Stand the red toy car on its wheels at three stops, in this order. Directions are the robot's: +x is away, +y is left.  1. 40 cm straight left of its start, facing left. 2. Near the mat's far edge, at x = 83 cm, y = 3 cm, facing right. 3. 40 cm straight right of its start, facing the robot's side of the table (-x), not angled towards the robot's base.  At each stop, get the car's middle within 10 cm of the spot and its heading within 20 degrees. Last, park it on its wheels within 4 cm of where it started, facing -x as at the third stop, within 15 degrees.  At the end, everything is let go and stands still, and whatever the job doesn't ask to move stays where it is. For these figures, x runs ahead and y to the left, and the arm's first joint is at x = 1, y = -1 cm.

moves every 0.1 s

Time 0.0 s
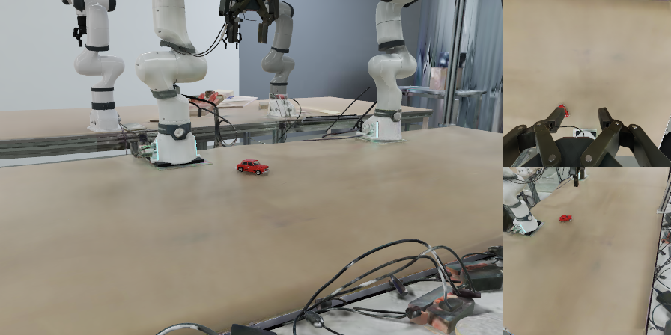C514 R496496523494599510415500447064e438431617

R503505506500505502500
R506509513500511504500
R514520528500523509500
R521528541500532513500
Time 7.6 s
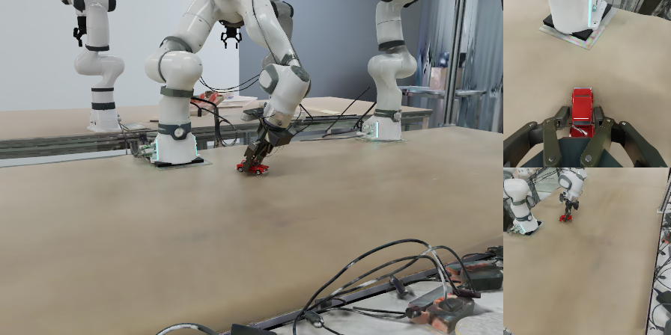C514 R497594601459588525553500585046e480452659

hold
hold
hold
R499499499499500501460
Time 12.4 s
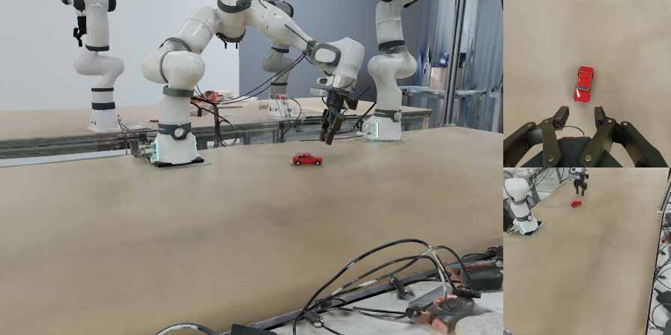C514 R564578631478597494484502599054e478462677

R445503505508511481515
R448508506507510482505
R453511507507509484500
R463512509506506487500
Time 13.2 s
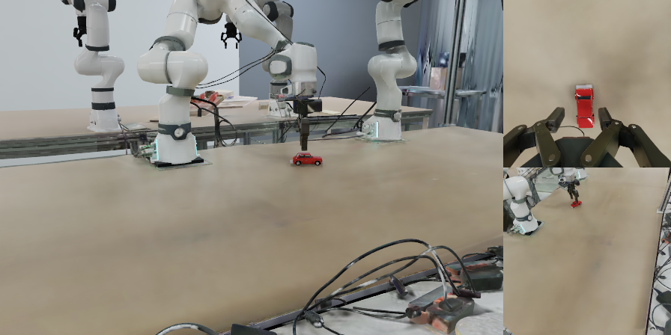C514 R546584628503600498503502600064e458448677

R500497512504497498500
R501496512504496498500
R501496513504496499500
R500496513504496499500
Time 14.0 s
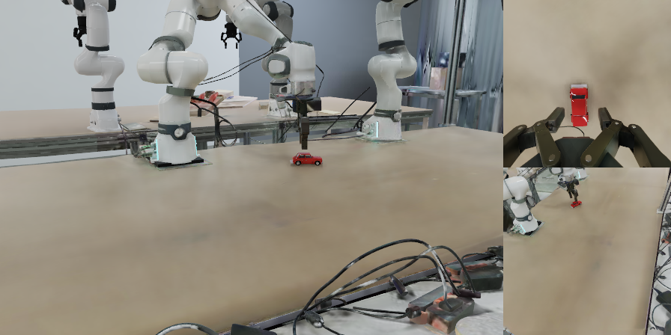C514 R546583631505600502501498600064e457446674

hold
R500501498
R500501498
R500501498
R500501498
R500501497
R500501497
R500501497
R500501497
R500501497
R500501497
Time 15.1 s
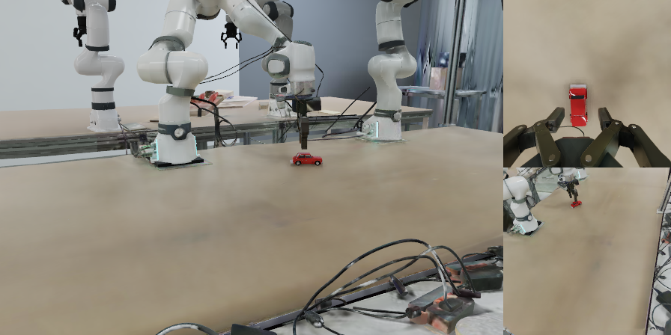C514 R546583631505600503500497600064e457445674

R500501497
R500501497
R500501497
R501501498
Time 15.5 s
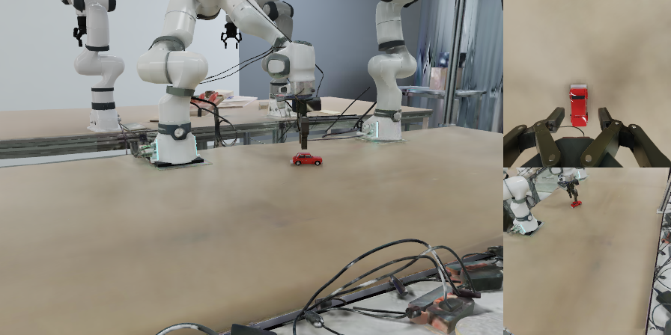C514 R546583631505600502500498600064e457445674

R501501498
hold
hold
hold
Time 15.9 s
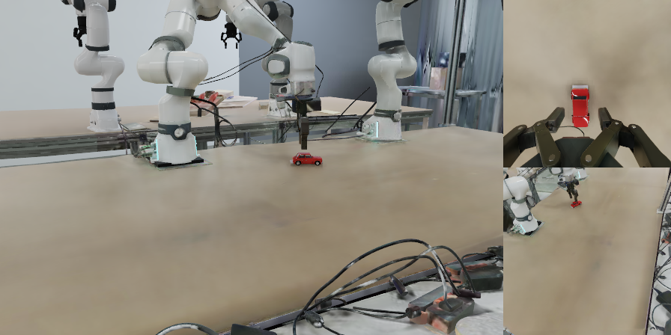C514 R545583630505600501500499600064e457446675

R501500502
R502499502
R502499501
hold
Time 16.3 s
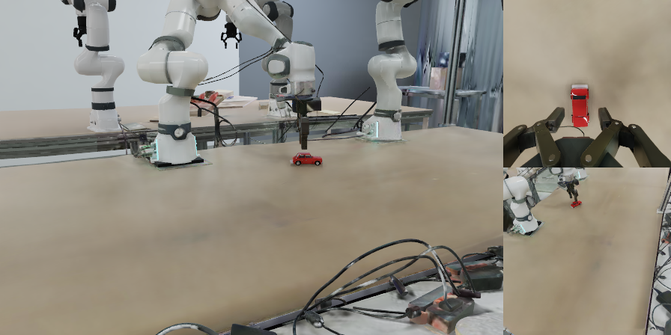C514 R546583630505600501500499600064e457446675

hold
hold
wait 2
R504502498
R508504495499500500500
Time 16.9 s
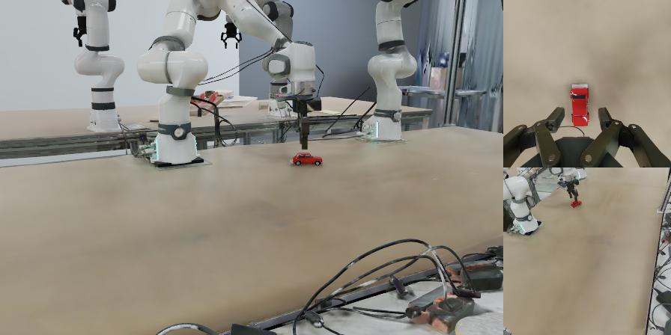C514 R546583630505600501500499600064e458446675

R511511493
R511517492
R509524493
R507528495
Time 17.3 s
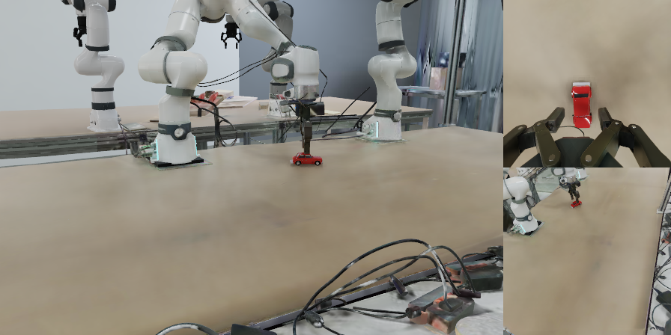C514 R548588629503600500501500600064e463449675

R506528497
R505525498
R505517498500499497500
R506509499500499497500
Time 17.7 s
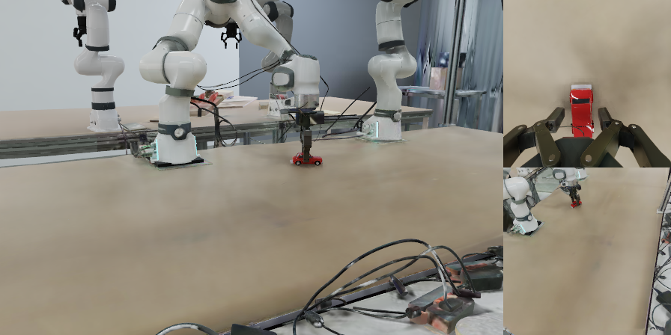C514 R548595628502600499502501600064e467452676

R506503500501498497500
R506500501501498497500
R506499501501498496492
R505500501501499497492
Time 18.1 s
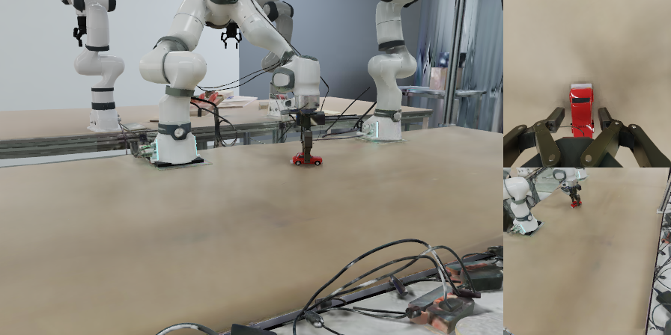C514 R549595628503600499502501600061e468453677

R504500500501499497492
hold
hold
hold
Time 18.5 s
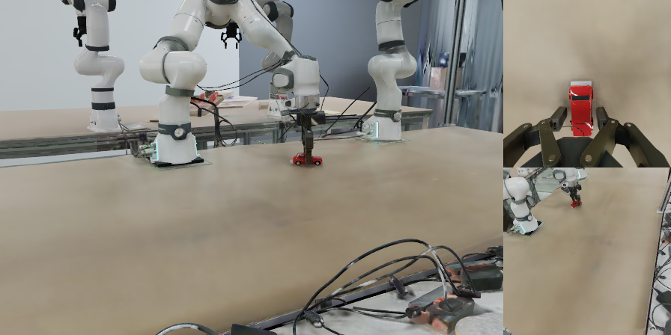C514 R550595629505600500501500600056e468453677

R498501499
R498501499
R498500500
R498500500
hold
R498500501500500500490
R499500501500500500490
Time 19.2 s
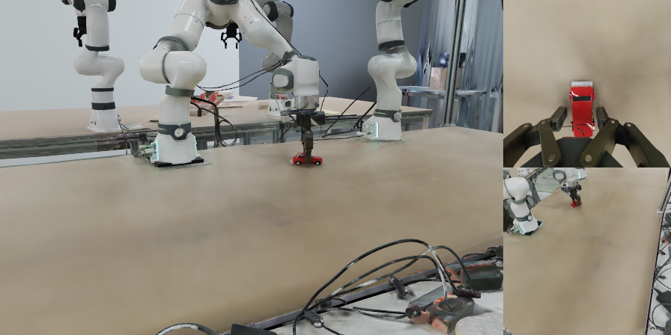C514 R550595628505600500501500600052e468453677

R499500501500500500490
hold
hold
hold
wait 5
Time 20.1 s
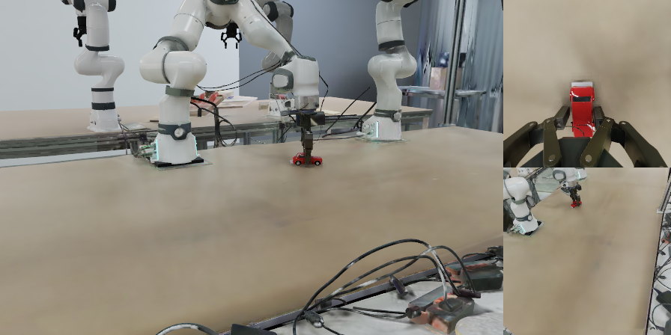C514 R549595628505600500501500600046e468453677

R500498501500500500460
R500497501500500500460
R500497501500500500460
R500497500500500500461
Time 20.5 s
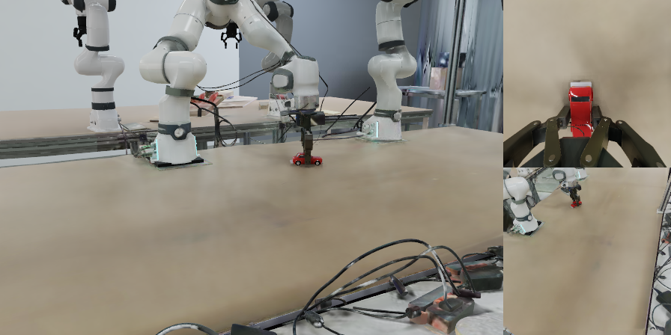C514 R549595629505600500500500600039e467453677

R500491499501500500461
R500485499501500500461
R506475502501498500490
R510467506501496501490
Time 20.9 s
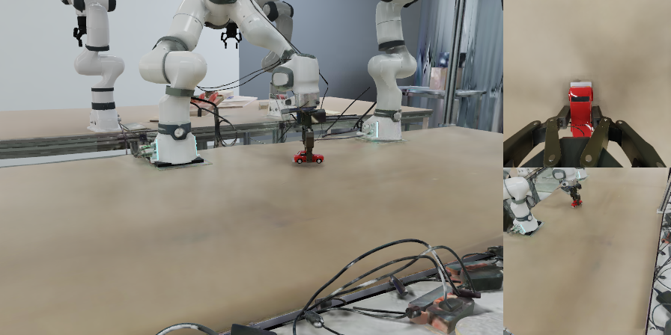C514 R551592628507600498500502600039e466453678

R523465515501490502490
R537466524502486502490
R553472530503482502490
R563478532503478503490
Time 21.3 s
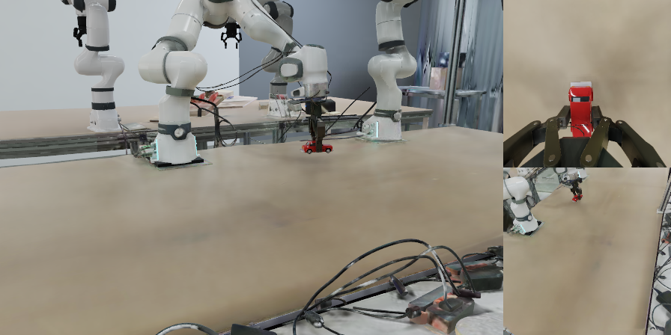C514 R561584635508600500485501599039e466453678

R565488527502477503490
R564496521500477504490
R555504512498480504490e541526491
R547510507496482504490e539529494
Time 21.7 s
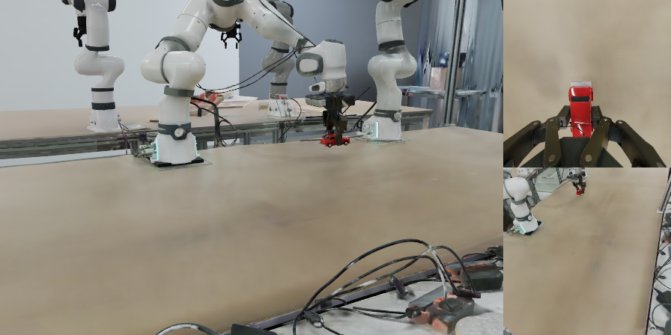C514 R579581645509600505464498593039e473456675

R535515503496486504490
R526517500496489504490
R517520496497493505490
R511522494497495505490
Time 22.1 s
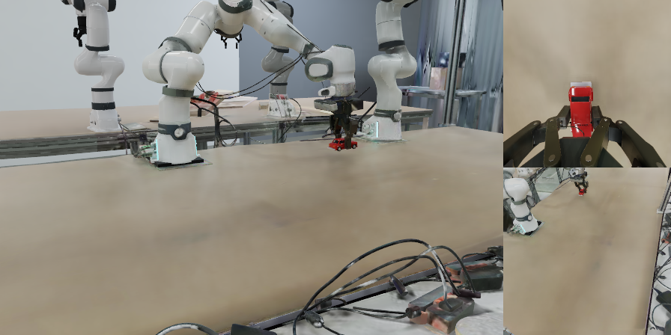C514 R586586648508600504456500590039e479462675

R507524493498497504490
R505525493498498504490
R505522494499498503490
R506520495
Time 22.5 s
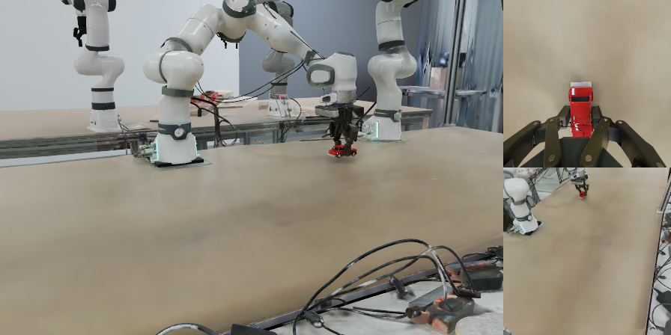C514 R586592647505600502454500589039e482466676

R508513495
R509508495
R509504496
R509503497
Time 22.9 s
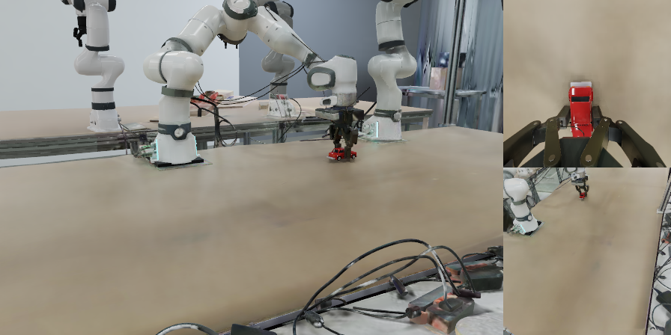C514 R586594647504600502454500589039e484467676

R508503497
R507503497
R504503497
R501502499
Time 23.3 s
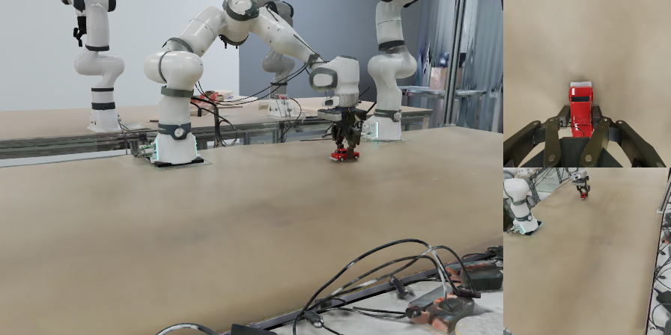C514 R588595646505600502454501589039e485468675

R499501501500500501526
R498500503500500501526
R498499502501500500526
R497499501500501500522
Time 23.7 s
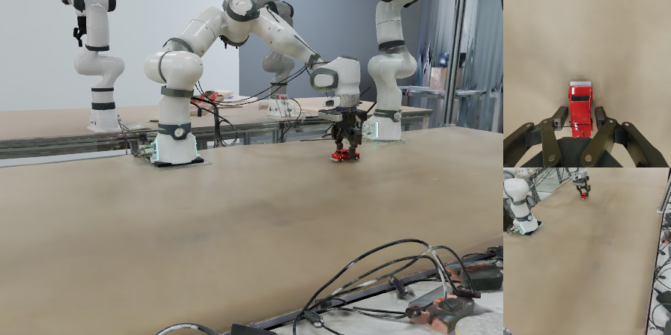C514 R589595646505600502453500588057e485469675

R497499500500501500512
R497499500
R497499500
R497499500
R497499500
R497499500
R497499500
R497499500
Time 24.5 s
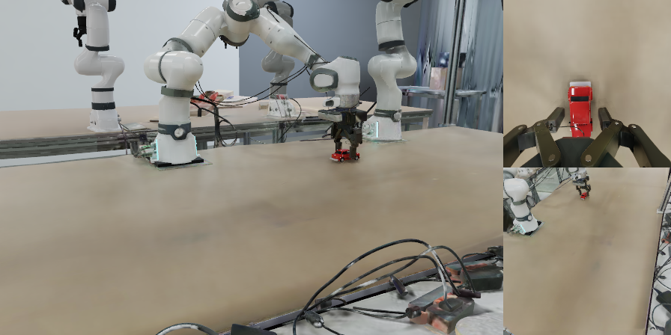C514 R588595646504600502453500588064e485469675

R498499500
R498498500
R499498500
R500498500
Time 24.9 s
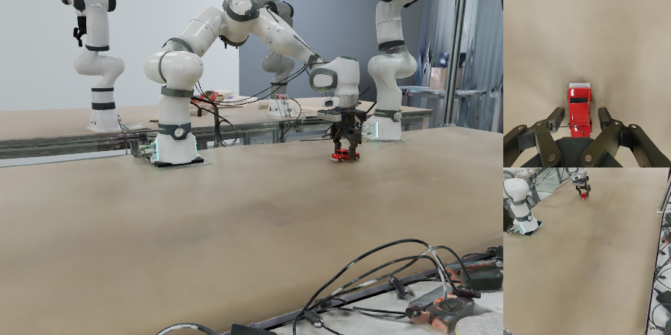C514 R588595646504600502454500589064e485469675

hold
hold
hold
R500499500500500500460
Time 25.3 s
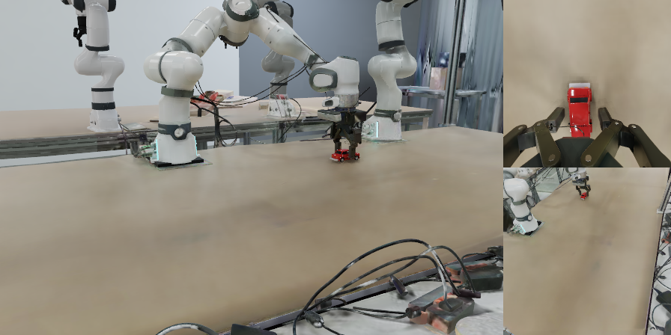C514 R588595646504600502454500589064e485469675

R500499500500500500460
R500499500500500500460
R500499500500500500460
R500499500500500500460
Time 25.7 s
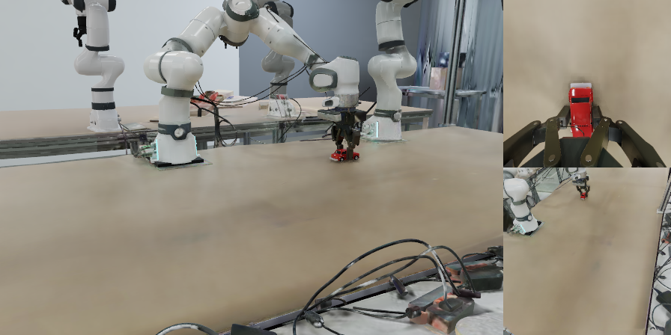C514 R588595646504600502454500589039e485469675

R500499500500500500461
R500499500500499500461
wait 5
R500493500
R500486500
R497476493500496500490
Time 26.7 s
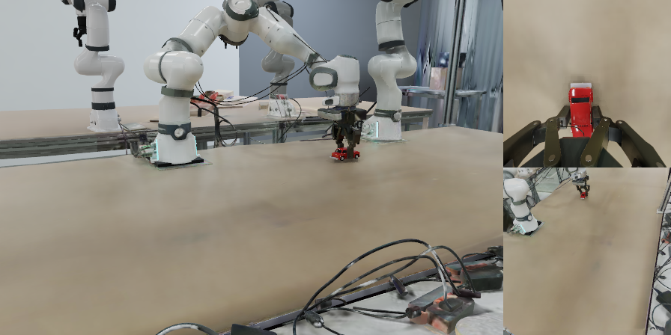C514 R589593646505600503454500589039e484468675

R494468485500493501490
R486468468500484501490
R479470455500477502490
R472478439500469502490
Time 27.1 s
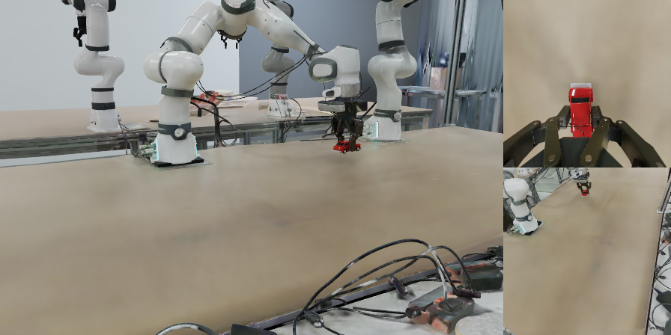C514 R587585637506600502441502581039e482462671

R469485429501464503490
R469491421501461502490
R470494417501459502490
R472496418501458501490e505481447
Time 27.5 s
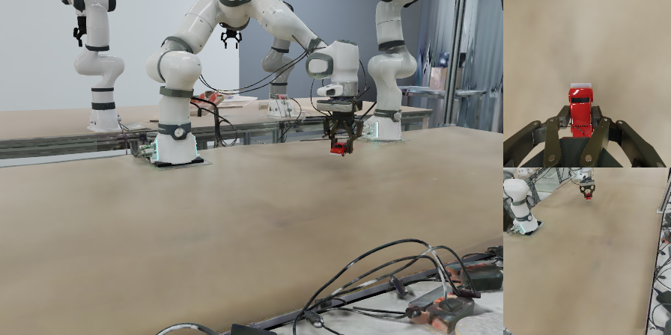C514 R577583612502600504415500552039e483456660

R474497420501457500490e504484446
R477497422501456500490
R478496422501456499490
R479496421501457499490
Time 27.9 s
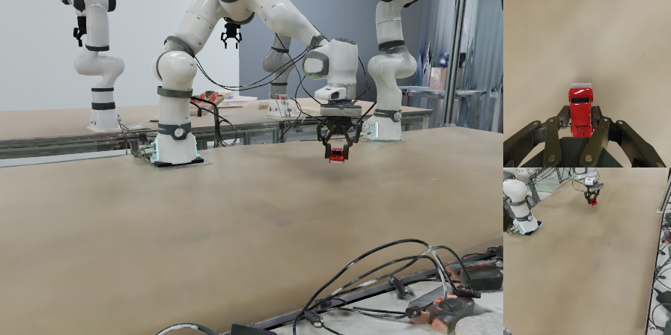C514 R567583587500600505401499511039e485453645

R479497420500457499490
R479497419500457499490
R481497417500457500490
R482497416500457500490
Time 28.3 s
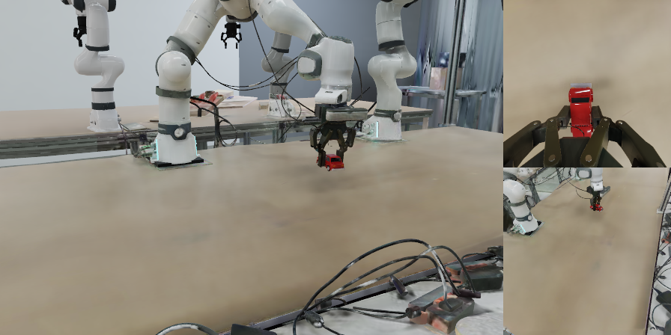C514 R558582563499600505405500468039e486452632

R483497415500457500490
R481499415500457501490e506514447
R480501413500457502490e506518446
R480504412500457503490
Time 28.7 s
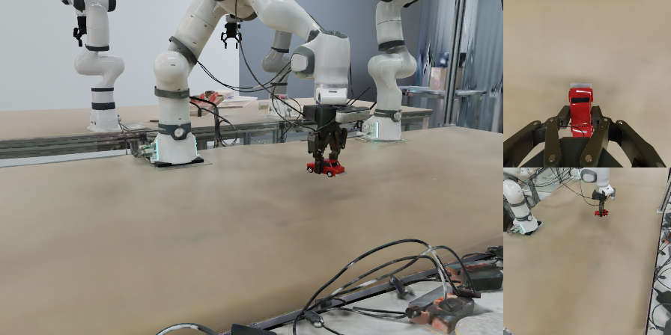C514 R550580538499600504428502430039e485453618

R480506411500457503490
R480509409499457504490
R480512409499456504490
R479514409499456504490
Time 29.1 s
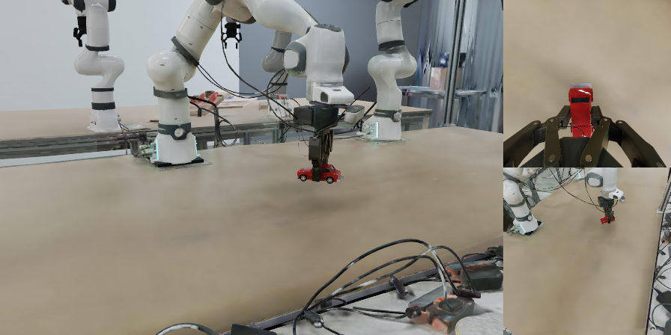C514 R542578513499600501465501406039e484458604

R479515408499457504490
R479515410500458504490
R479516411500459505490
R482517418500462504490
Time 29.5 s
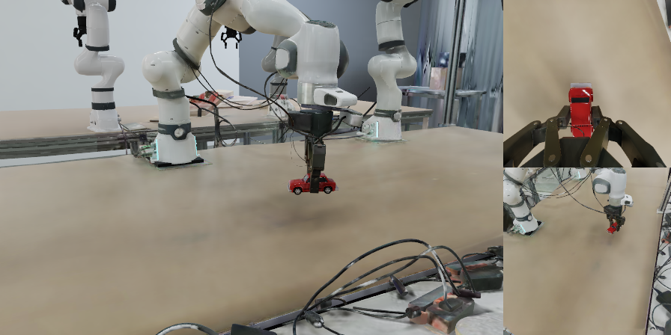C514 R534578488498600499506499400039e482467590

R484519423500464504490e488563440
R487522435501469504490
R490524445501474503490
R493527457501481503490
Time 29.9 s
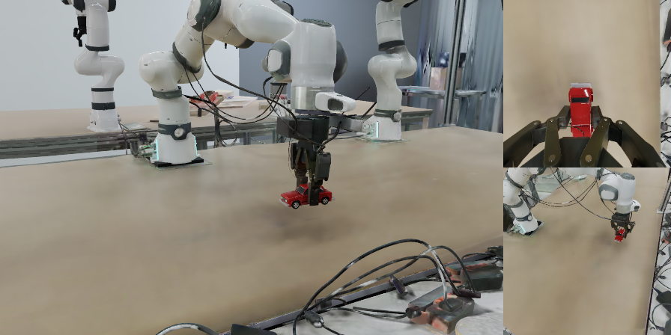C514 R529579470498600497536498407039e478478577

R495530467501485503490
R498534479501490503490
R499537486501493503490
R499538492501495503490
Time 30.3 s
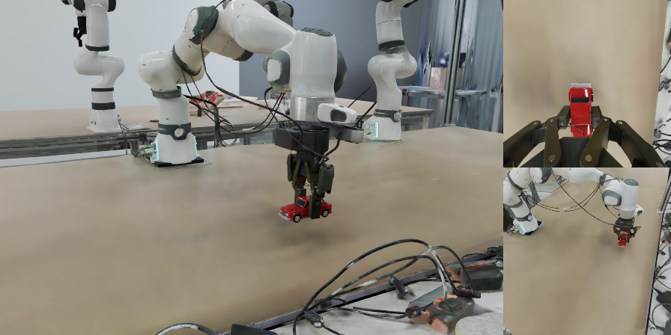C514 R528584464497600496544498410039e477487572

R498539494502496502490
R498536495502497502490
R497533494
R497527494
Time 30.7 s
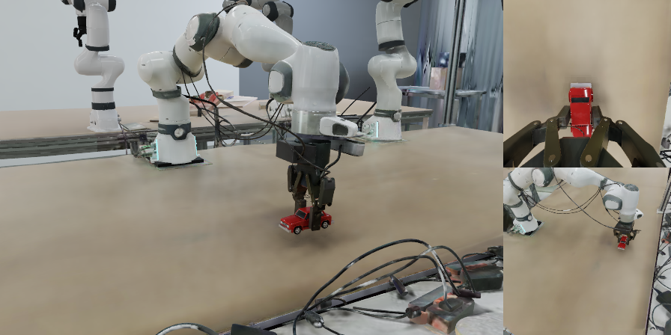C514 R528590464496600497545499411039e478491571

R497522494
R498518494
R498516495
R497516496
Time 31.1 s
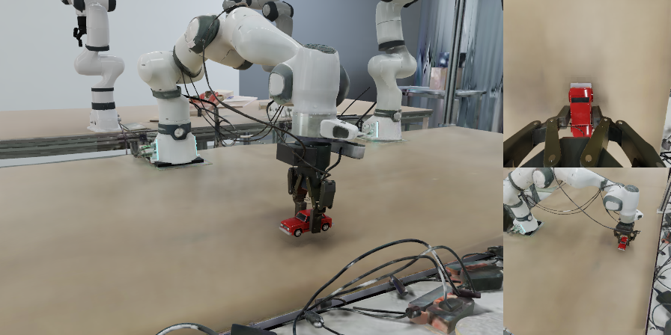C514 R529591464496600497545499411039e477493570

R497517496
R497515496
R500509496
R503501496499499500526
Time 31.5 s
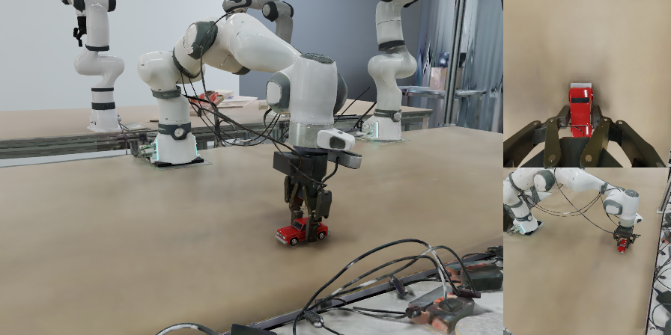C514 R527595463495600498545501411039e476496568

R505498499499499500526
R504498501499499500526
R502498501500500500522
R501498501500500500512
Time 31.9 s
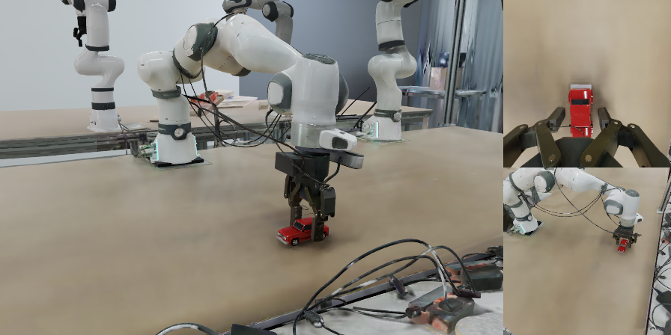C514 R528595463495600498546500411063e476497568

R500498500
hold
hold
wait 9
R500499501500500500460
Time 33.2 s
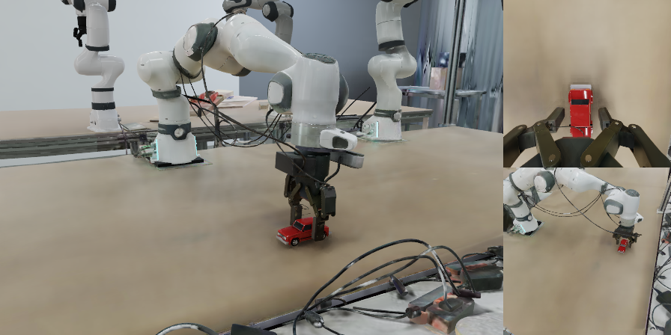C514 R528595463495600498546500411064e476497568

R500499500500500500460
R500499501500500500460
R500499501500500500460
R500499501500500500460
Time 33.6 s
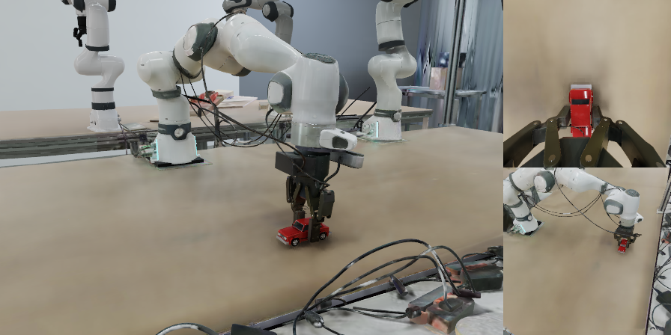C514 R528595463495600498546500411039e476497568

R500499501500500500461
R500499501500500500461
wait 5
R500492501
R500485501
R495475505500502499490
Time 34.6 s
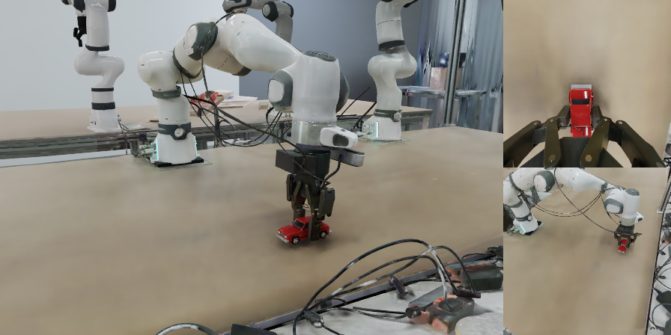C514 R528593462495600497546500411039e476496569

R489468510500504500490
R475467522501510500490
R464470532501514499490
R452478544500520499490
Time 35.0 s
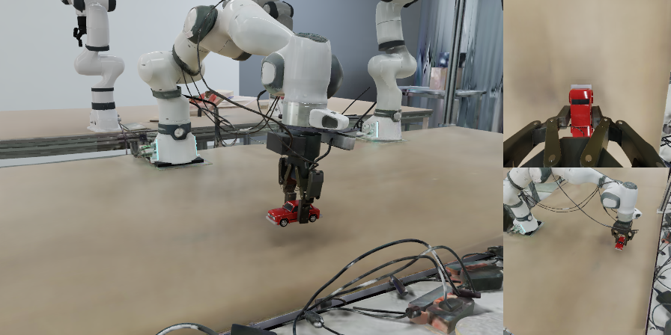C514 R521585465493600497540500408039e476483573

R443486555500524498490
R437493564500527498490
R436497568501528497490
R436498569500529496490e470433542
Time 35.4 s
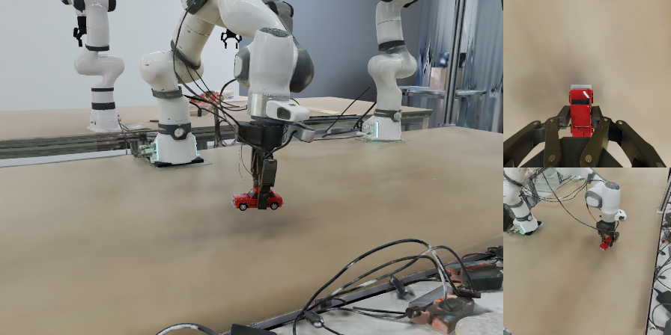C514 R500583479491600500516501401039e473463584

R438498566499529496490e466440539
R439496564499529496490
R439494561498528497490
R440492558497527498490
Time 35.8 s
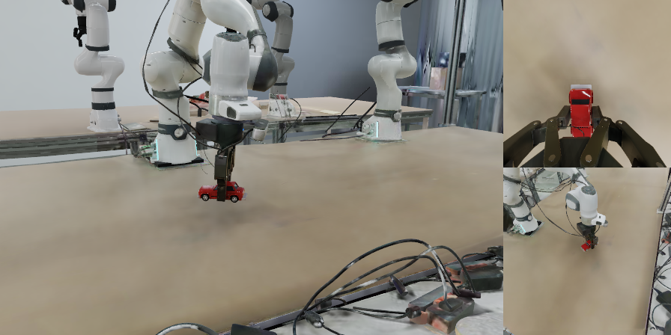C514 R479584498493600503487502401039e464449593

R441491556497527499490
R441490555497527499490
R442490553497527499490
R443489551496526498490
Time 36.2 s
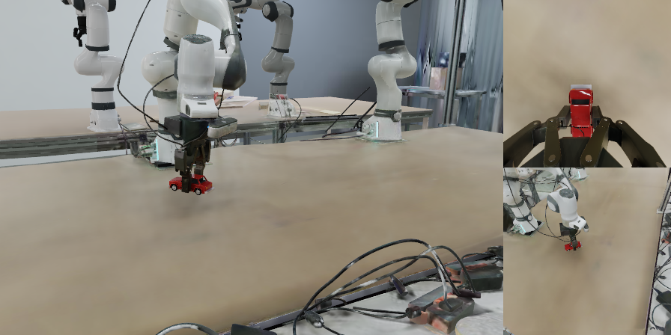C514 R458584515492600506460502408039e453439602

R445489549496526498490
R448488547495526497490
R452488545495525496490
R457487540494524495490
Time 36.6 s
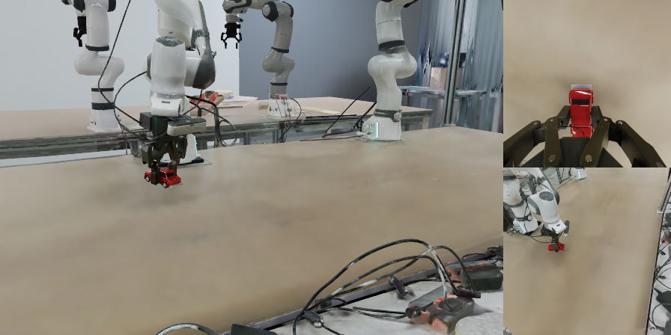C514 R437585532490599508438500422039e435433610

R461487536494523494490
R464486528493522493490
R464485522493521494490e442498549
R467486515493519495490e457500546
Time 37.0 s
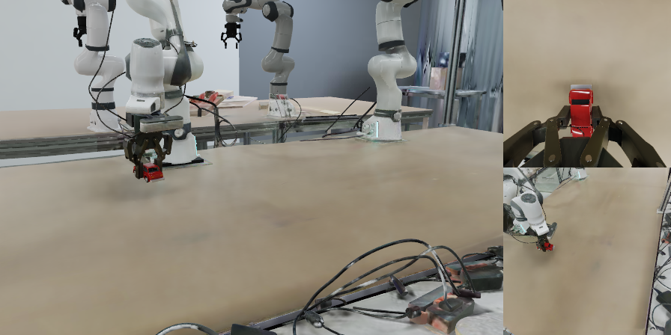C514 R424585547495599510423502436039e417431620

R468486511493518497490
R473489506493515499490
R476492502494513500490
R480496498494511501490
